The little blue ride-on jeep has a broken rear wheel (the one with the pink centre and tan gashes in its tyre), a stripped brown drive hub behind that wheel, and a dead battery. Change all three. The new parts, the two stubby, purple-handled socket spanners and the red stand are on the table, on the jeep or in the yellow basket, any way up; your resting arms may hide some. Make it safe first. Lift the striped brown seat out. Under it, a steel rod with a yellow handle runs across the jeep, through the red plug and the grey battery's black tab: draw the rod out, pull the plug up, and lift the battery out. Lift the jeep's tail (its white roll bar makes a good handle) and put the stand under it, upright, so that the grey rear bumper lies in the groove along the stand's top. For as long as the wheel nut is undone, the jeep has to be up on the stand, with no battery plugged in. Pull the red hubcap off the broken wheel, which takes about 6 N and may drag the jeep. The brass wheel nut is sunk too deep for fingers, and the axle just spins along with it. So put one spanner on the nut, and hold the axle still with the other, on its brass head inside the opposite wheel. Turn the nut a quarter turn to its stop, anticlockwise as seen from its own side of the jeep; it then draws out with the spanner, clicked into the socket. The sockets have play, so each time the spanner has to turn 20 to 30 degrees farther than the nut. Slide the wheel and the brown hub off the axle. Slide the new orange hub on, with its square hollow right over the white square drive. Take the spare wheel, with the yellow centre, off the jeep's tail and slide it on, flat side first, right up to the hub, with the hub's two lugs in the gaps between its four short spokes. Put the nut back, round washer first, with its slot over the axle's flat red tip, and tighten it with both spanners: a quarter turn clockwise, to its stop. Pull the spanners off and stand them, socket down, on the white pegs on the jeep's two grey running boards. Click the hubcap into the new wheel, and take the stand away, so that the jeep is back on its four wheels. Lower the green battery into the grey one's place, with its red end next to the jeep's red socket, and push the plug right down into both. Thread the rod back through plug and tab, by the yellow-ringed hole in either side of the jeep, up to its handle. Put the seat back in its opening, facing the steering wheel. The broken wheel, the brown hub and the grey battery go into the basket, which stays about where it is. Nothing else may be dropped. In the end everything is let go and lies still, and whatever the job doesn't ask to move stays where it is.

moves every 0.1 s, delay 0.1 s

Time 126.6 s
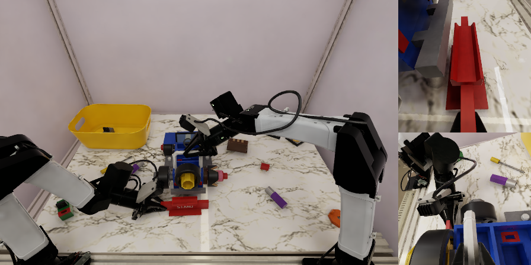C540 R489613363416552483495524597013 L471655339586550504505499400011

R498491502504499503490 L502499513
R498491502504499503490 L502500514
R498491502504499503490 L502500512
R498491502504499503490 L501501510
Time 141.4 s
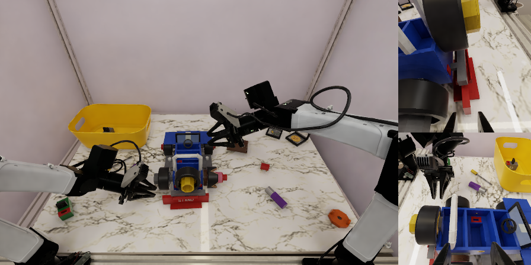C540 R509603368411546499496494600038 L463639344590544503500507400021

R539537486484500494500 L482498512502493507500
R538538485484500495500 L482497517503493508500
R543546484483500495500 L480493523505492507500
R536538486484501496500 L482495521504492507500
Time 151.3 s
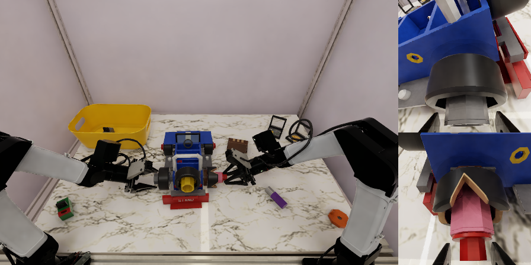C540 R524646364413548491495508600038 L461646360586549518504529404058

R500500501501500499462 L501499501500500500460
R500500501501500500479 L501499501500500500460
R500499501501500500480 L501500500500500499460
R500499501501500500480 L501500501500500499460
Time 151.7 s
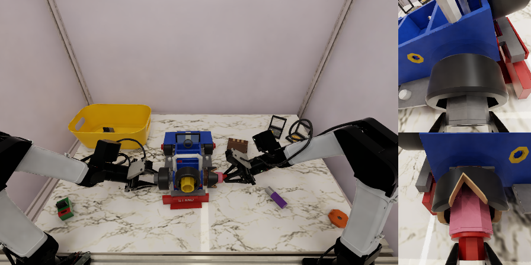C540 R524646364413548492495508600021 L461646360585549518504529404042

L501500501500500499460
hold
L501500500
L501500500
L500499501
R504499501 L501500500
R509499501 L501500500
R513500501 L500500501
R517500500 L501500501
R520500499 L501500500
R522500499 L501500500
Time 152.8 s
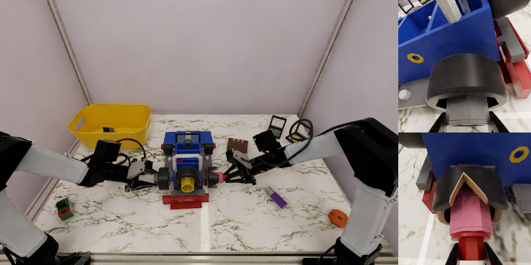C540 R525647364413548492493505600021 L461646360585549518504529404042

R523500499 L501500500
R514496496 L500500500
R510493494 L500500500
R510492495
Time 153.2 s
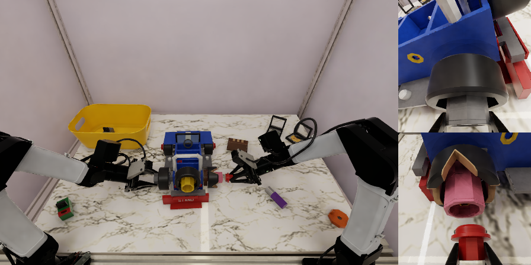C540 R530649365414550493496507600021 L461646360585549518504529404042

R512492496
R511490496
R508489495500498503490
R505489494500498503490
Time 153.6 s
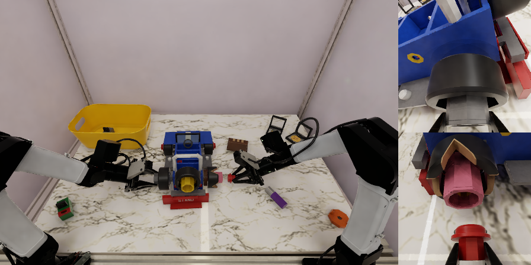C540 R532650365415552493497507600021 L461646360586549518504529404042

R503488495500498503490
R503487495500498504490
R503487496500498504490
R503487496500498504490
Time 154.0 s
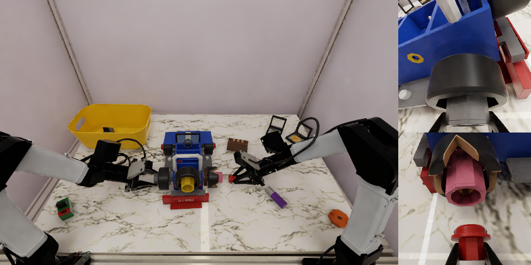C540 R532650365415552493496508600021 L461646360586548518504529404042

R502487497500498504490
R502486497501498504490
R502486497501498504490
R502486497501498504490
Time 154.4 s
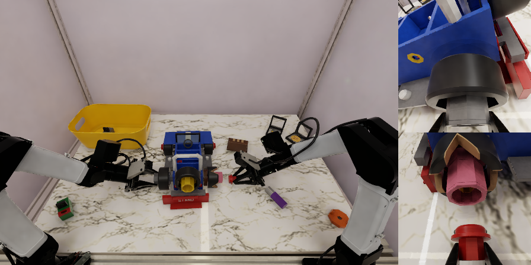C540 R533650364415552492496508600021 L461646360586548518504529404042

R502486497501498504490
R502486498501498504490
R502486498501498504490
R501486498501499504490
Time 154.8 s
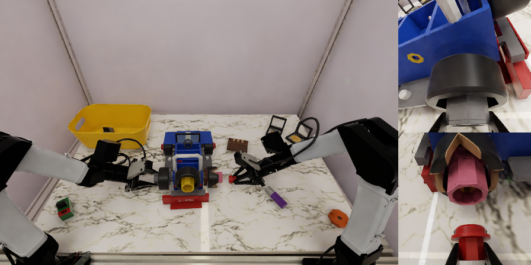C540 R533650364415552492496508600021 L461646360586548518504529404042

R501486498501499504490
R501486498501499504490
R515481499502502497490 L500500500500500500516
R528476499504506490490 L500500500500500500516
R541474500506509483490 L491495498500500500516
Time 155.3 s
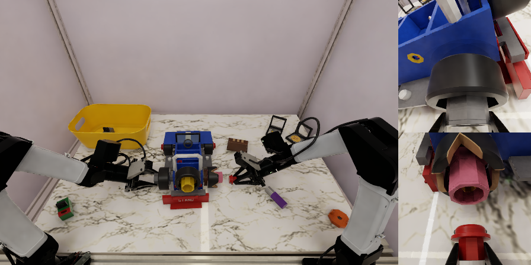C540 R535649364416554494498508600021 L461646361586548519504529404057

R547476501507510478490 L481489495
R551484498505509474490 L476486493
R552490497502509471490 L474483490
R554490499502508470490 L480487487500503500500
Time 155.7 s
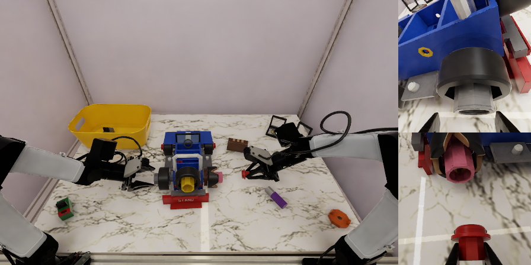C540 R546643365427568505507500600021 L457643362585548521507530405057

R555488500503506470490 L484492485499504500500
R557488499502505470490 L488496485498504500500
R558489497501504469490 L491496486498504500500
R558489496500502469490 L494496488499504500500
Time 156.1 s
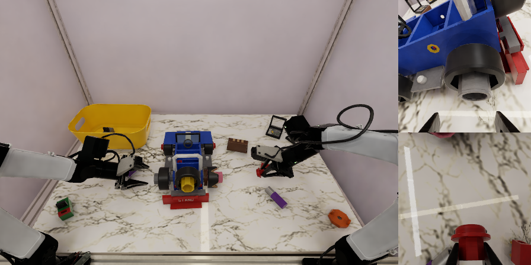C540 R562641366452587512514494599021 L453641361585549521507530405057

R558489495499501468490 L496496489499504499500
R559490495499500468490 L496495491500503499500
R559490495498500468490 L497495492500503499500
R560493495497499468490 L497495492
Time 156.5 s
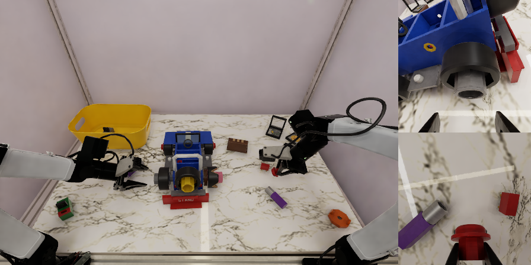C540 R576640367479597513514490599021 L453642360585549520506529404057

R560494495496498468490 L497495492
R561497496494497468490 L497495493
R561501495492497468490 L497495493
R559504496491496468490 L497495493
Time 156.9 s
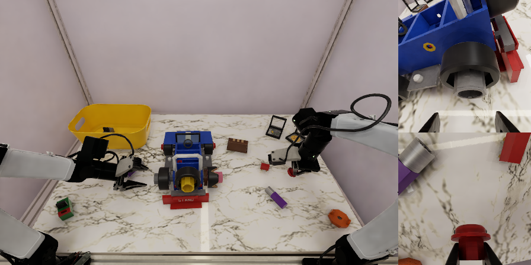C540 R591640367506599510510489599021 L453642360585549520506529404057

R557504496491495468490 L497495493
R553505496491495470490 L497494493
R550506496491495472490 L497495494
R544508496491495475490 L498496495
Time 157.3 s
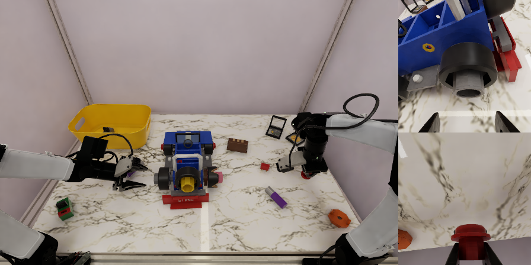C540 R603643367528596506505493600021 L452641359585549519505529404057

R538510494491495478490 L499498496
R530512494492495482490 L499499497
R525512494494496485490 L499498497
R519512496495497489490 L499498498
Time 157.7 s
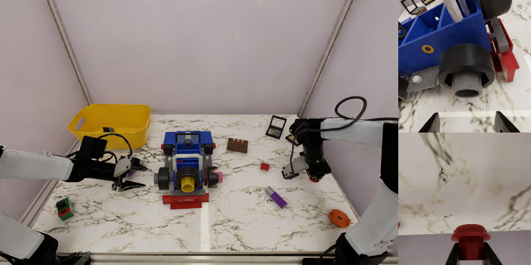C540 R611648367545589502499498600021 L452641359585549519504529404057

R515511496496498492490 L499498498
R512509497497499494490 L499498498
R511505495497499495490 L499498498
R511504495497499496490 L499498498
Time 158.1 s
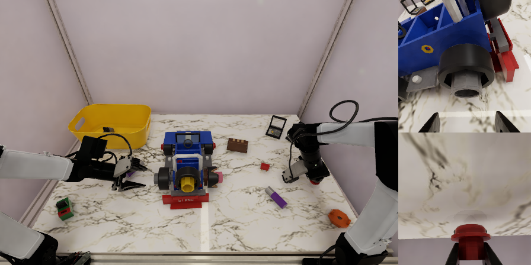C540 R612652368548588503498498600021 L452641359585549518504529404057

R510505494496499496490 L500498498
R510507493496499496490
R510506493496500496490
R510505493496500496490
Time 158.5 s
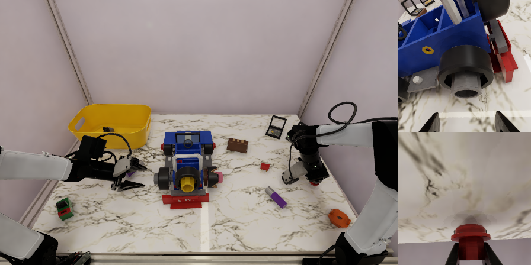C540 R613654368548588503498498600021 L452640358586548518504529404057

R510503494496500496490
R510502493496500496490
R510501492495500496490
R510500492495500496490
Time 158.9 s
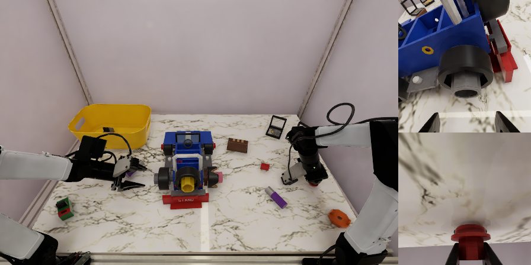C540 R613655368548588503498497600021 L452640358586548518504529404057

R510500492495500496490
R510500492495500496490
R510500492495500496490
R509500492495500496490
R509500492495500496490
R508499493496500497490
R507500493496500497490
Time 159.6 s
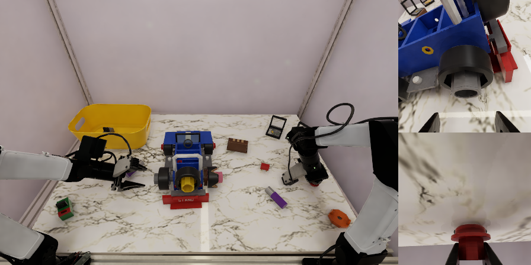C540 R613655368549587503498498600021 L452640358586548518504529404057

R507499493496500498490
R506499493496499498490
R506499493496499498490
R506499493496499498490
R506500493497500498490
R506499493497500498490
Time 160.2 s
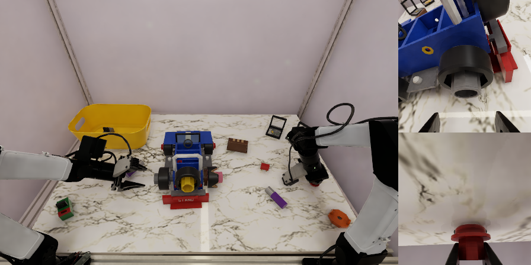C540 R613655368550587503498498600021 L452640358586548518504529404057

R506500493497500498490
R506499493497500498490
R506499493497500498490
R506499493497500498535 L493501502497493502486
R506500493496500498535 L486502504493487504486
R506499493497500498532 L480504505490480505491
R505499495497500498500 L474509506486475507500
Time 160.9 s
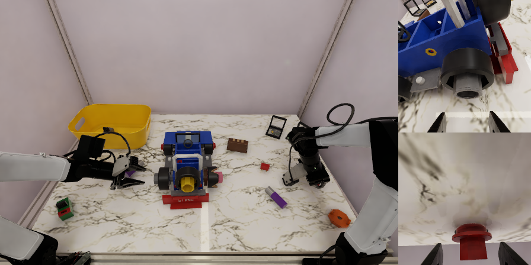C540 R614655368550587502498498600055 L451637359585548522509528405044

R498488501497499498500 L471514506484472508500
R491478508497499498500 L470515508483471508500
R485470511500502500500 L469516509483470507500
R481466513504504502500 L469517508483469507500
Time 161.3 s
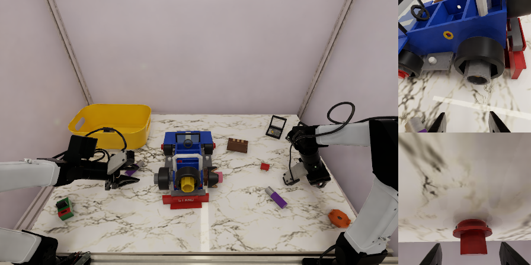C540 R613651370550587502498499600055 L444637360577554534528519406044

R479472501508509505500 L468518508484469506500
R478477491510512509500 L468517508485468506500
R476479485514516513500 L467516510486468505500
R474478482517517515500 L467516511486467504500
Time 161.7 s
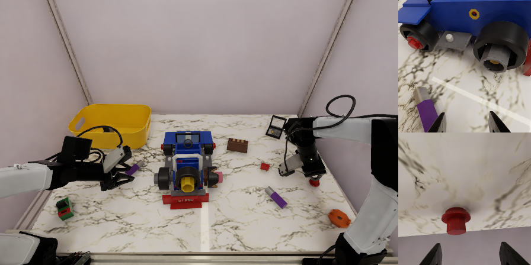C540 R608646371546589506506490599055 L438639361566561544550509414044

R474483477517519517500 L467517512487467504500
R474488476516519518500 L467519512488468503500
R474491477516520519500 L470519513490470503500
R474492478516520520500 L472519513492472503500
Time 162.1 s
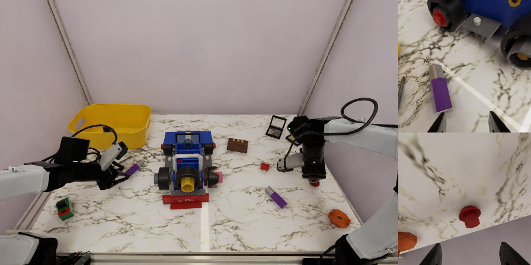C540 R602642364535593513524478595055 L432641363553567552569501428044

R473492480517520521500 L479519515494476503500
R472492481517519522500 L484520516496480503500
R472493481516519524500 L490520517498486502500
R472494482514519525500 L494518516500490502500
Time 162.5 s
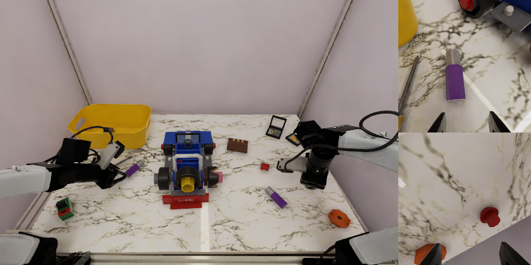C540 R597640356522595522543470585055 L428645365543571556580497441044

R471496482513519526500 L497512513501493502500
R470496482512518526500 L498508511502494502500
R469498481511517527500 L497506509502495502500
R469498481510517528500 L496505508502495503500
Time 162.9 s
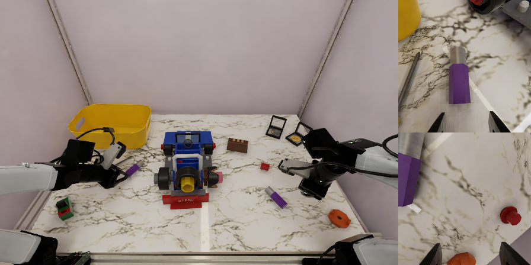C540 R591640349507595531562472573055 L428647367543571556582497442044

R469500483508516529500 L496506506502496503500
R468501484507515530500 L496505506502496503500
R474500491505511523500 L496505505502496503500
R474501494504510522500 L496506505501496503500
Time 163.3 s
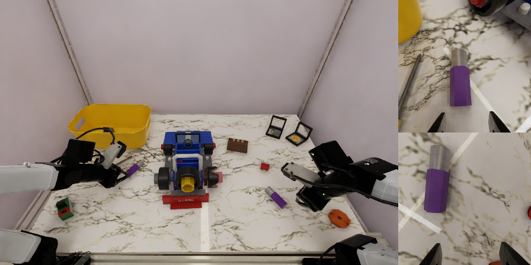C540 R585642342490592537576483562055 L428647368542570557582497443044

R475501498503508520500 L496506505501496503500
R478501498503507518500 L496506504501496503500
R480501501503505515500 L496506504501496503500
R481500505504504513500 L496506504501496502500
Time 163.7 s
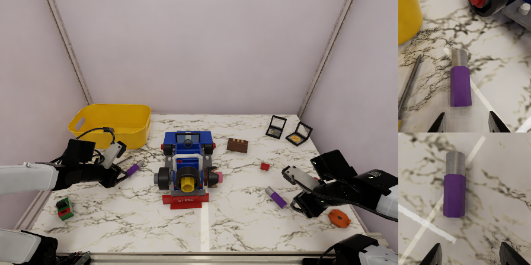C540 R582645340483591538582492557055 L428647368542570557582498443044

R482502506503503511500 L496506504501496502500
R485500506503502509500 L495506504501496502500
R486498508503501508500 L495506504501496502500
R488499509503501507500 L495506504501496502500
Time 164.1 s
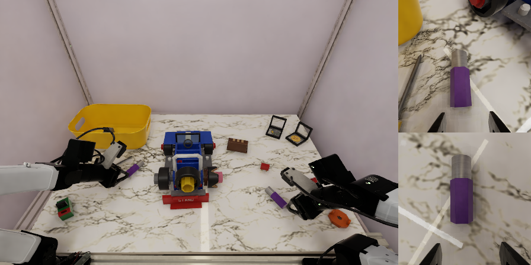C540 R579647340479589540584496554055 L428647368542570557582498443044

R488501509503500506500 L495506504501496503500
R489501507503500505500 L495506504501496503500
R489499507503500505500 L495506504501496502500
R490496507503499505500 L495506504501496502500
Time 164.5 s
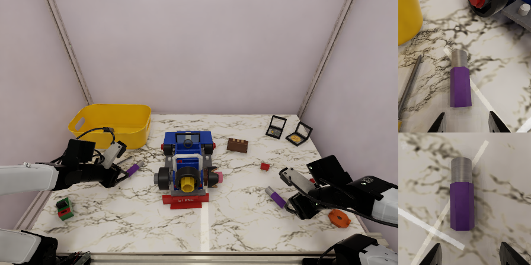C540 R579649341478589540584497554055 L428647368542570557582498443044

R491495506503500505500 L495506504501496503500
R492495505502500505500 L495506504500496503500
R492495504502500504500 L495506504500496503500
R492495504502500504500 L495506504500496503500
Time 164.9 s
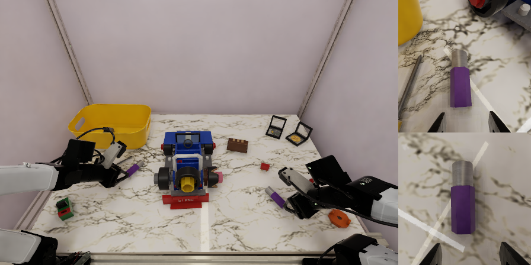C540 R578649341477589540584497554055 L428647368542570557582498443044

R493495504502500504500 L495506504500496503500
R493495504502500504500 L495506504500496502500
R493495504502500504500 L496506504501496502500
R493495504502500504500 L498503503501497501500
R493495504502500504500 L499502503
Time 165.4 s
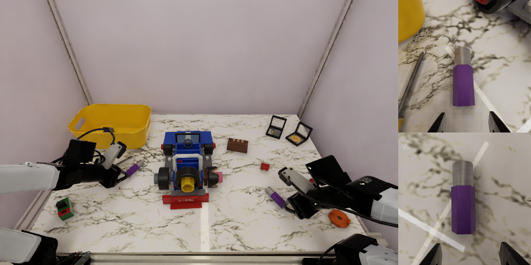C540 R578649341477589540584497554055 L428648368540571558583499445044

R493495504502500504500 L499502502
R493496504502499504500 L499502502
R494496503502499503500 L499502501
R496497502 L499502501
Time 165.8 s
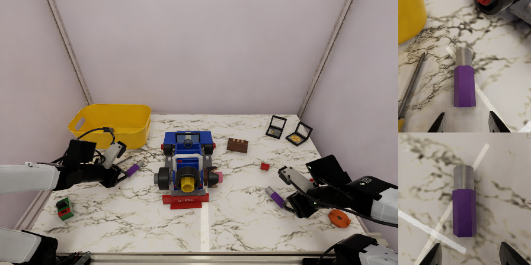C540 R577648342475588541584498554056 L428648368540571558583499445044

R497498501 L499502501
R498499500 L499502501
R498499500 L499502501
R498499500 L499502501
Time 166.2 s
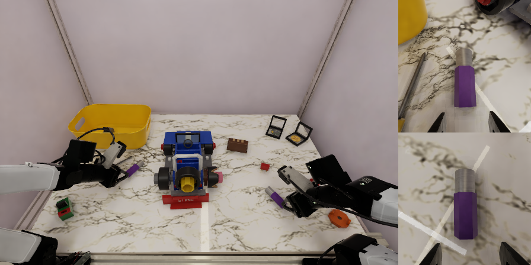C540 R577648342475587542584498554056 L427648369539571559584499445044

R498499500 L500502500
R498499500
hold
hold
